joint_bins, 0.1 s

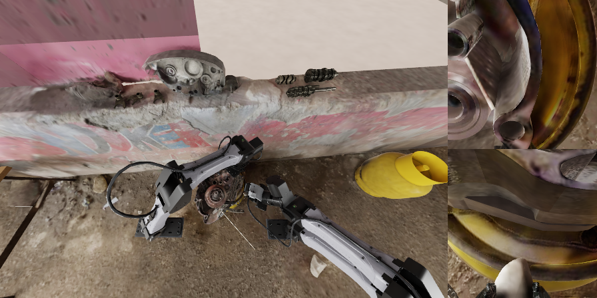R joints 36 55 14 -13 -25 -30, 143 -111 291, 19 65 -74, 96 -28 -1, 19. L joints -54 130 113 -76 1 -98, 252 -45 325, -4 4 -100, 69 -72 -5, 6. Camera 57 4 979, 44 1 -90, 2 -100 0

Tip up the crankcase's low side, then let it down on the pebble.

128 128 128 128 128 128 41 128 128 128 128 128 128 0
